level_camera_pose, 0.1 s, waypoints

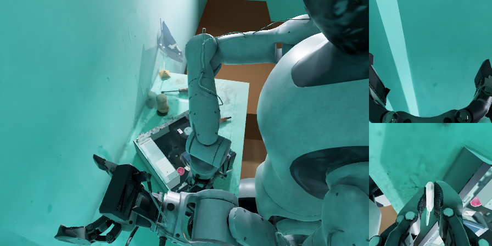R 41 744 280, -8 98 -17, -88 1 47, 9. L -185 378 148, -97 -17 16, 16 0 99, 121. Camera 857, 0 79 62, 100 0 0
R510686320492598483412501547009 L454595287403483516516500599121

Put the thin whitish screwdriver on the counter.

R513690315493598483408500539000 L454595287403482516516500599121
